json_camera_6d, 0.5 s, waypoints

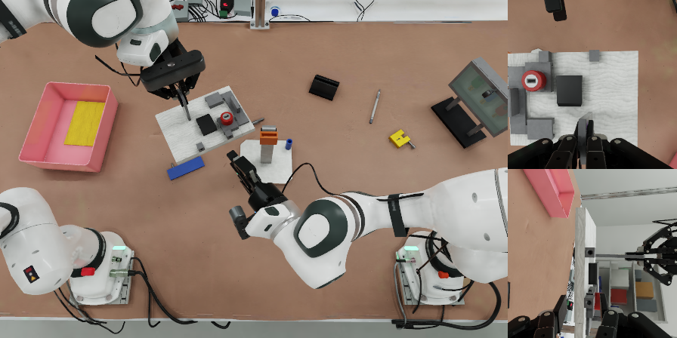R -49 -22 749, -57 -68 46, -11 -50 -86, 41. L -173 -168 736, 8 50 86, -89 42 -16, 8. Camera 1036, 0 -36 -93
{"right": {"position": [-0.049, -0.022, 0.749], "rotation": [-0.816, 0.538, -0.211, -0.107, -0.498, -0.861], "gripper": 0.041}, "left": {"position": [-0.173, -0.168, 0.736], "rotation": [0.445, 0.758, -0.477, -0.892, 0.425, -0.157], "gripper": 0.008}}

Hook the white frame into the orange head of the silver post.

{"right": {"position": [-0.094, -0.064, 0.793], "rotation": [-0.794, 0.558, -0.243, -0.021, -0.424, -0.905], "gripper": 0.041}, "left": {"position": [-0.173, -0.168, 0.736], "rotation": [0.446, 0.758, -0.476, -0.892, 0.424, -0.159], "gripper": 0.000}}
